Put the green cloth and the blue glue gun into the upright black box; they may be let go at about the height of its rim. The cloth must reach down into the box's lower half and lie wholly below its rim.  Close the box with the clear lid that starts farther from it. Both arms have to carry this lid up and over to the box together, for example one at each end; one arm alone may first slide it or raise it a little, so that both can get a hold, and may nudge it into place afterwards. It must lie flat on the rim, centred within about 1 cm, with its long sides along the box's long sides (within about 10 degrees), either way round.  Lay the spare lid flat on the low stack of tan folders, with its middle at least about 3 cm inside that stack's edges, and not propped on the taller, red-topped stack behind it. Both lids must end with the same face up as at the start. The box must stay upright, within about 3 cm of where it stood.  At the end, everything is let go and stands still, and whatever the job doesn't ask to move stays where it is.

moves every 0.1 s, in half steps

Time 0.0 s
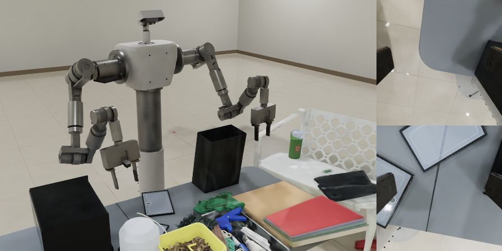C520 R430704616517597483425501434094e376686653 L603697739502600499426501433094e570670785

R516502503 L500488500496508502500
R532504507500500497500 L498474496490518502500
R563506513500502494500 L498454493482532502491
R587510519500502492500 L497436492475546504491
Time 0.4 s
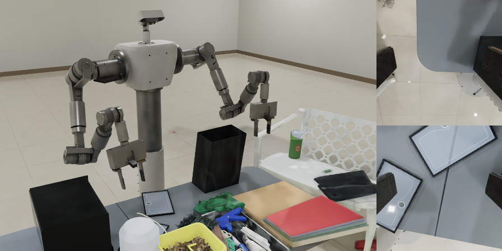C520 R440705618519597484424504435094e382686655 L602690738499599488415493448088e573669787

R609510525500502492500 L489432488470554503490
R620512527501502490500 L483432483468558503492
R628512528499502489500 L475440475468560506489e535480524
R626512527499502489500 L469448472468560506491e535482526
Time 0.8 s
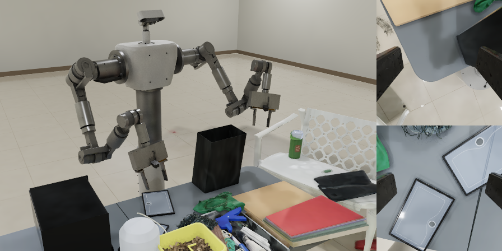C520 R466708624527595483423511437094e397686663 L598677735485594468402482493073e579665790

R626514530499502489500 L460460467465562506489
R625514531499502489500 L454468461466560508491
R622518531501502490500 L447478458468560506489
R622522531501504490500 L439486454466560505491
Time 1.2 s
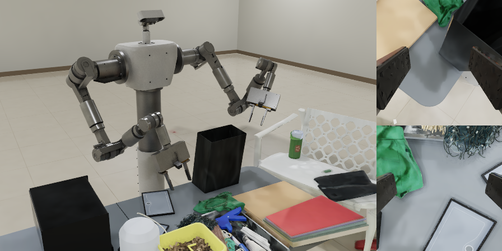C520 R493712630534593483422517440094e410683670 L588671726464583457411483542058e581664792

R619530534499502489500 L432496447468560506489
R618536536499502489500e538488523 L427504443468560506491
R598540534499502489500e526490516 L432506450471554506491
R582540531498502490500 L438506455475548507493
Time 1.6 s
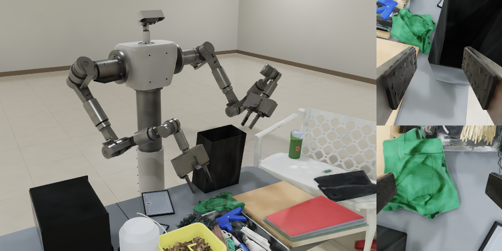C520 R517720636541589482422524442094e418681675 L574673716443571460438495578045e578665789

R555532522 L456502466482534505495
R533524517500500497500 L472498477487522502500
R515512508e498500493 L487498488494510500500
Re495502488 L494498495
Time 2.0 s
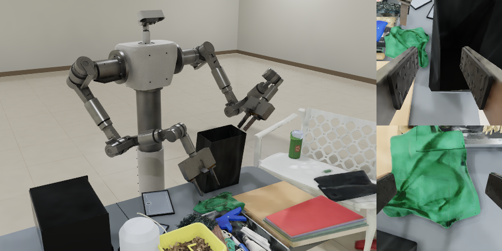C520 R524724640543589483423526442094e420680677 L569673712436568463449500586041e577665786

L497496497
L499496499
hold
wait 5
R502514491 L495514493500502500495
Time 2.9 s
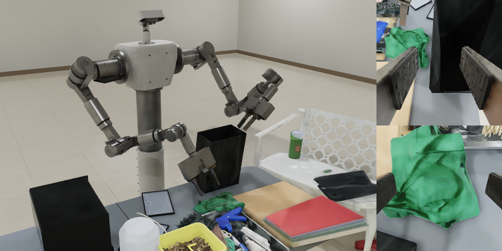C520 R524724640543589482423526442094e420680676 L568673711436567463450500586040e577665786

R503528481500498500500 L491526486499502501495
R505552470500496500488 L485544478500500500487
R509572463500496500488 L480560471500502500488
R504570474500498500494 L482550481500502500486
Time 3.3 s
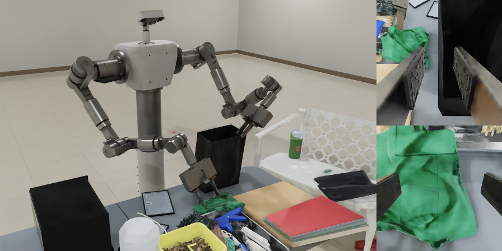C520 R525737634543589483424526441084e418680673 L565683707436567463451500587023e573668786

R501558490e488504484 L485534489501500501489
R500550497e489504488 L493518496
R500544497 L499504499
R500532500 L500500500
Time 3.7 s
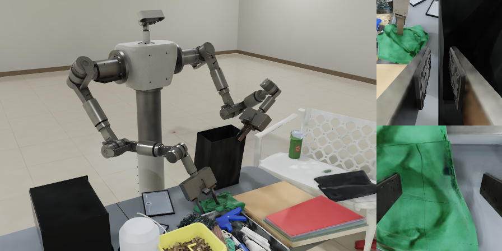C520 R525746632543589483424526441082e417681671 L564686706435567464451499587017e572669786

R500520500
R501510501500500500460 L500502500500500500483
R501502501500500500460 L500500500500500500483
R500500500500500500460
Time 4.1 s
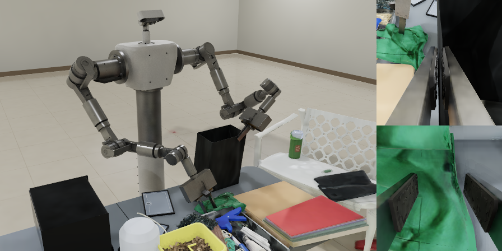C520 R525748632543589483424526441043e417681671 L564686706435567464450499587003e572669786

R500500500500500500460
R500500500500500500462
R500500500500500500462
R500500500500500500462
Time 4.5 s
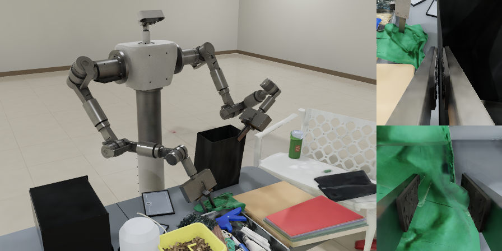C520 R525748632543589483424526441039e416681671 L564686706435567464450499587003e572669786

hold
hold
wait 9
R500482503496498502490
R502464507492496503490
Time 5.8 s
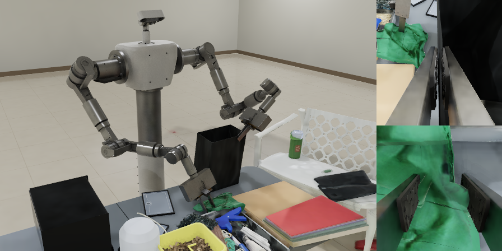C520 R525747632543589482424524439039e417681672 L564686706435567464450499587003e572669786

R503440511488494505490
R504420514486492506490
R505408515485490505490
R505404515483488507490
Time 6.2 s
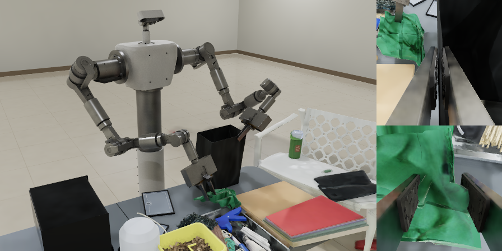C520 R525729636540588475428513432039e420679672 L564686706435567464450499587003e572669786

R504400517485486505490e520482478
R504396517485486502490e518482471
R502390513483484501490
R503384511484480499490
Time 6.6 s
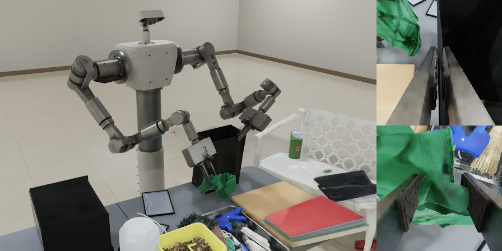C520 R526706639541586469436503423039e425675667 L564686706435567464450499587003e572669786

R502380513487478496490
R504374514487476494490
R501372514488474492490
R499366513490472491490e525456445
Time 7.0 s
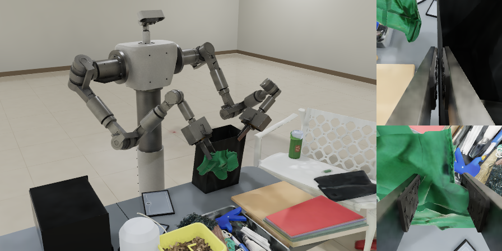C520 R526679643551581471453498412039e430668660 L564686706435567464450499587003e572669786

R498366511491472492490e529448443
R499366510490470491490
R502366515490470491490
R501366523490470491490
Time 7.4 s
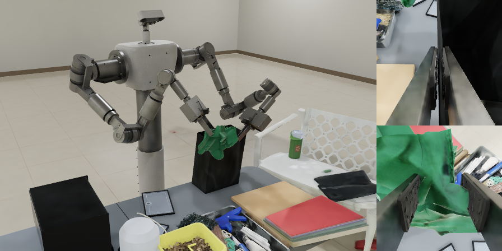C520 R526650646562575478474493404039e437656651 L564686706435567464450499587003e572669786

R507374541488466489490
R513380557488462489490
R522400584490458491490e548450521
R527420602490456491490e546462539
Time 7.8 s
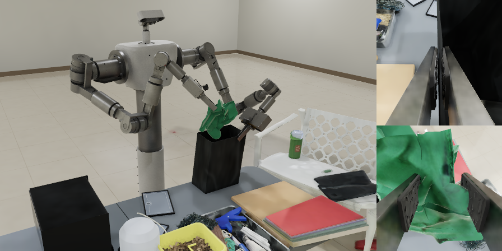C520 R529627661572568492503485401039e446643650 L564686706435567464450499587003e572669786

R532448620492458491490
R534470627491460492490
R534488630493462493490
R536498631493464493490
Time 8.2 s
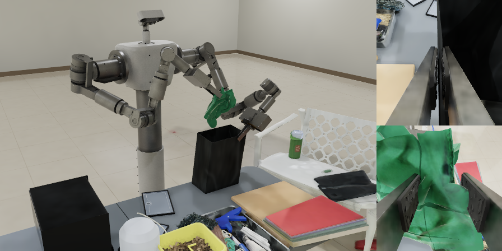C520 R536621687576565510531478407038e452640660 L564686706435567464450499587003e572669786

R532500617493468496490
R529502606494472497490
R520500574496480496490
R513500549497486497490
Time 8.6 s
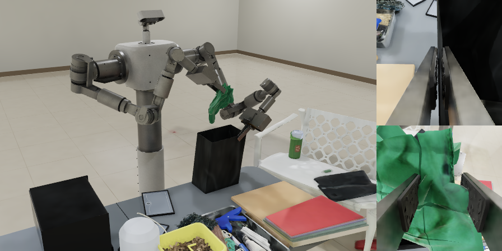C520 R541622707574563521547473416038e455640667 L564686706435567464450499587003e572669786

R507500522500494500490
R502500504
hold
hold
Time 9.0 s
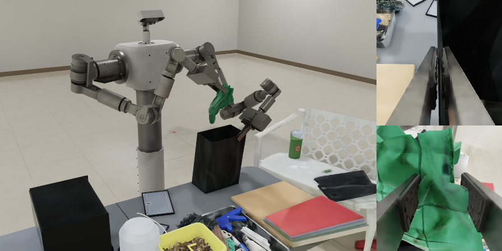C520 R542622709574564522548473417038e456640668 L564686706435567464450499587003e572669786

hold
hold
hold
hold
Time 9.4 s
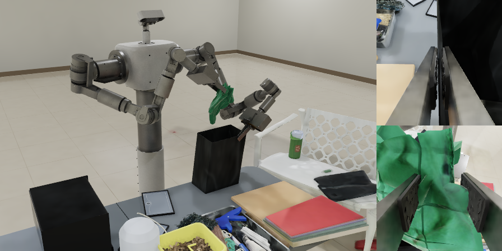C520 R542622709574564522548473417038e456640668 L564686706435567464450499587003e572669786

hold
hold
hold
hold
hold
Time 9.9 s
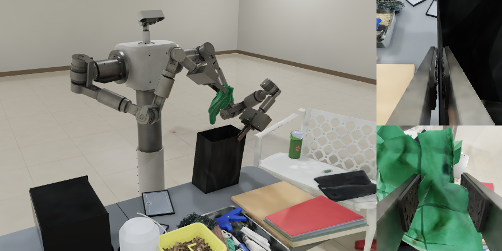C520 R542622709574564522548473417038e456640668 L564686706435567464450499587003e572669786

hold
hold
hold
hold
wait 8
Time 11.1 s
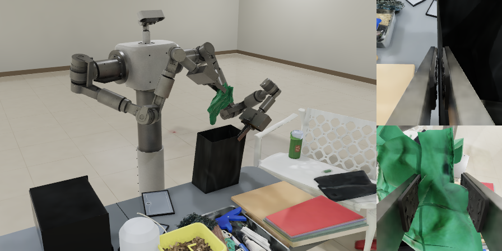C520 R542622709574564522548473417038e456640668 L564686706435567464450499587003e572669786

hold
hold
hold
hold
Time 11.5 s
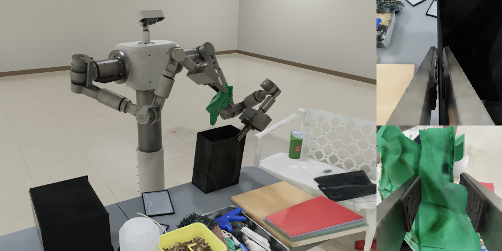C520 R542622709574564522548473417034e456640668 L564686706435567464450499587003e572669786

R500500500500500500465
R500500500500500500468
R500500500500500500468
R500500500499500499468
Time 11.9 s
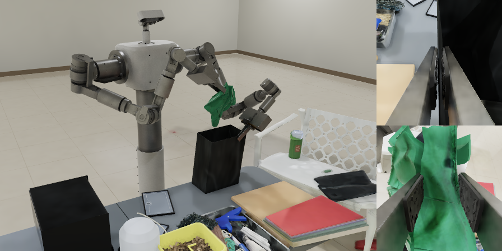C520 R542622709574564522548473417033e456640668 L564686706435567464450499587003e572669786

hold
hold
hold
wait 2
R507512493500500503490
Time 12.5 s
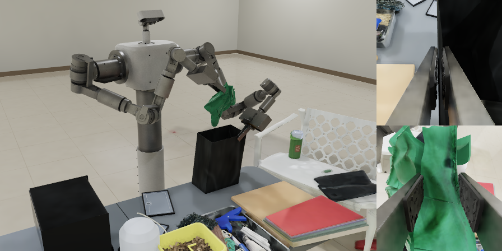C520 R542622709574564522548473417033e456640668 L564686706435567464450499587003e572669786

R513526485497502506490
R521550476495504509490
R529570467492504512490
R525584475491504516490
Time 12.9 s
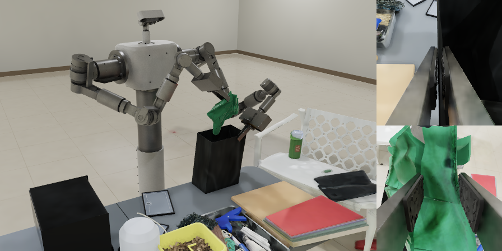C520 R547634703569570518548473417033e454642667 L564686706435567464450499587003e572669786

R520590486491506519490
R514592499492506517490
R509594508492504517490
R504592514494504516490
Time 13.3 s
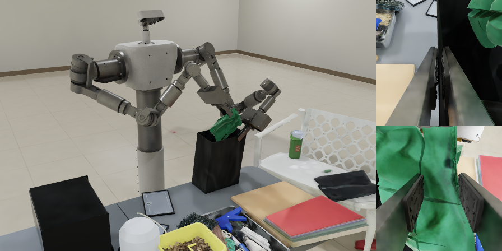C520 R550654703560579510548475416033e453646670 L564686706435567464450499587003e572669786

R501588514495504514490
R498584514496504513490
R495582514496504513490
R494580513496502510490
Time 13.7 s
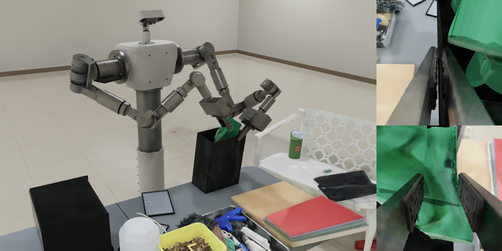C520 R550672706552585506548477416033e451650674 L564686706435567464450499587003e572669786

R492576515498502509490
R492576515499502510490
R494576513499502510490
R493558507499502507490
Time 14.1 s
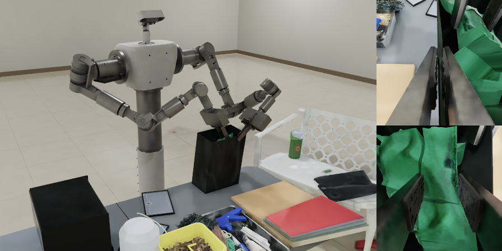C520 R548689708546589504548479415033e449654676 L564686706435567464450499587003e572669786

R495540506499500507490
R499520504500500503532
R500504500500500500532
R500500500500500500522
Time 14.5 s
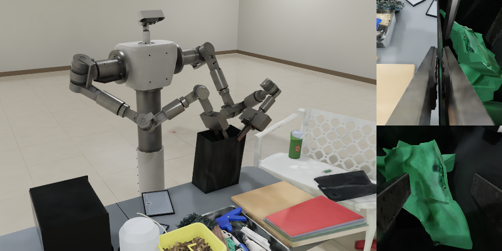C520 R548692709544590504549480415064e449655676 L564686706435567464450499587003e572669786

hold
hold
hold
hold
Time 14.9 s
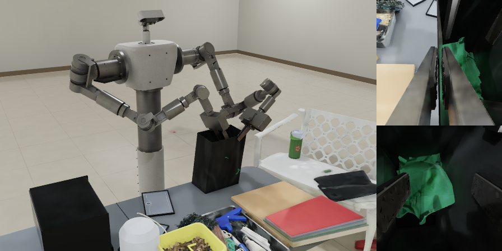C520 R548692709544590504549480415064e449655676 L564686706435567464450499587003e572669786

hold
hold
hold
hold
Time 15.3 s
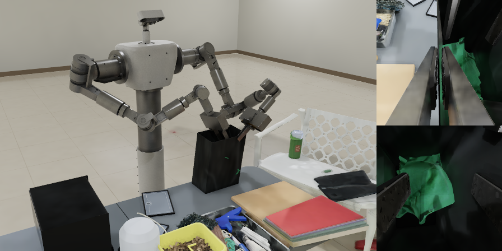C520 R548692709544590504549480415064e449655676 L564686706435567464450499587003e572669786

hold
hold
R494484497
R488470495504500498500
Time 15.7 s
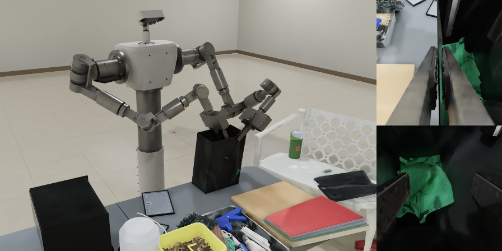C520 R547690709545589505549480415064e449654675 L564686706435567464450499587003e572669786

R482440490510500495500
R475416483511498494500
R475410456512502492494
R478412432512508492494
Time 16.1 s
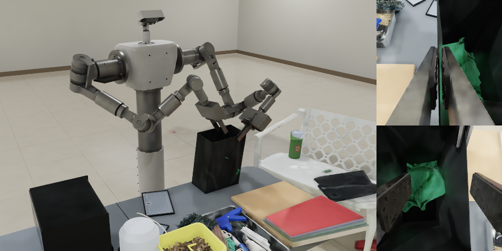C520 R542672703549586513547486413060e448653668 L564686706435567464450499587003e572669786

R493450400509514492495
R507488378505518491500
R510502369504522490495
R511506370505522491500
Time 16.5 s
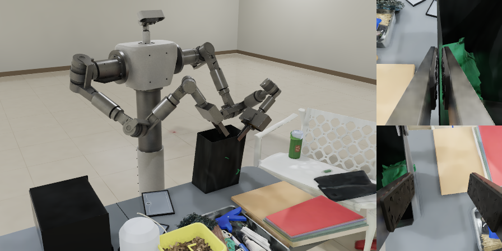C520 R543668677557582509534487407055e442655656 L564686706435567464450499587003e572669786

R510520372505522491495
R510532375504522490500e458532478
R509550379505524491495e454540491
R507562388507524490500
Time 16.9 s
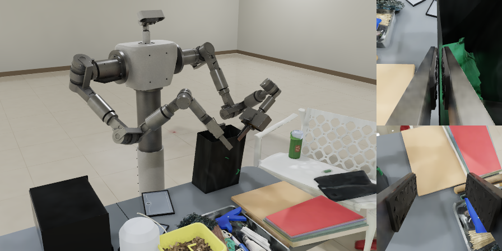C520 R546676651564577502516489402049e433661651 L564686706435567464450499587003e572669786

R507574396505522491495
R506586403505522491500
R505590408505520491500
R503594409504520493500
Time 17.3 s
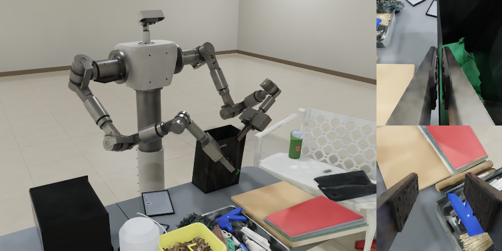C520 R548694630569572494499492400046e424668650 L564686706435567464450499587003e572669786

R506592409505522491494
R506592412505522491494
R504584420504518493495
R505572432504516493500
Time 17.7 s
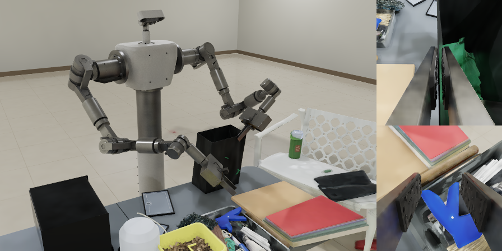C520 R550713612572568486484496401040e420671651 L564686706435567464450499587003e572669786

R503550452503512494500
R503530470500506497500
R501514487
hold
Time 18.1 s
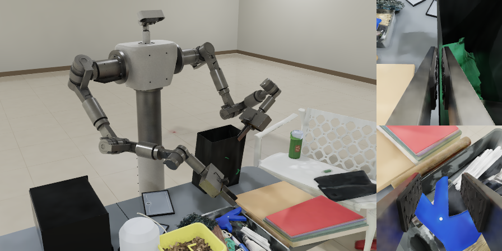C520 R550720606572567483479497402039e420671651 L564686706435567464450499587003e572669786

hold
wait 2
R510514495500502500500
R516528491500504500500
R529544486501506499500
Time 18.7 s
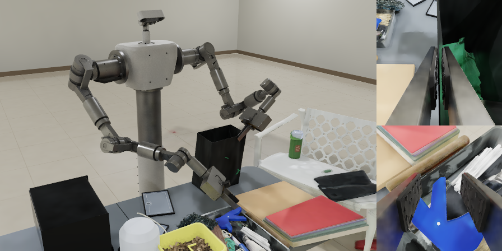C520 R552724604572567481477498403039e423669651 L564686706435567464450499587003e572669786

R539560484503508500500
R531552490
R521538495
R514532496
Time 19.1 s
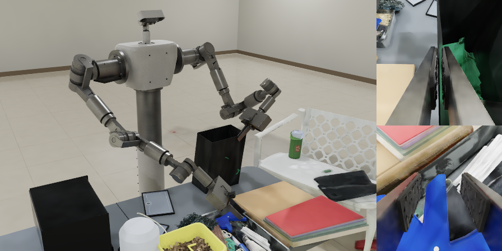C520 R557735602571568480475498403039e431662652 L564686706435567464450499587003e572669786

R511524499
R506512500500500500461
R503502500500500500461
R500500500500500500476
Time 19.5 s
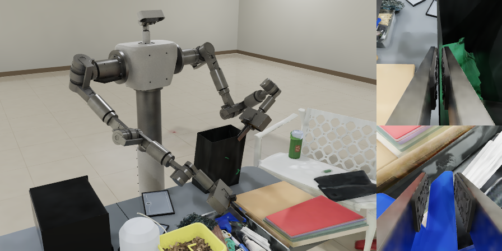C520 R558738602571568480475498403025e435660652 L564686706435567464450499587003e572669786

R500498500499500499476
R500500500500500500476
R500484500
R500466500
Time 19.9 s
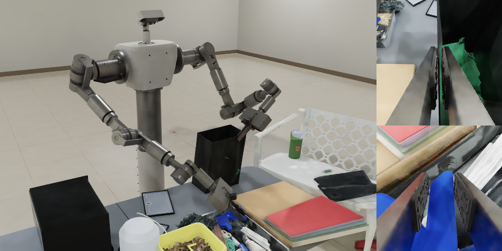C520 R559735603571568480475499403025e433661652 L564686706435567464450499587003e572669786

R496448502
R496432504
R494422519
R489422528
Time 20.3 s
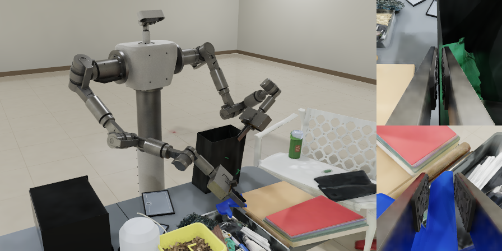C520 R558719605571567480474499403025e429664651 L564686706435567464450499587003e572669786

R490446523
R494464516e494512513
R495484509e496508513
R497498503
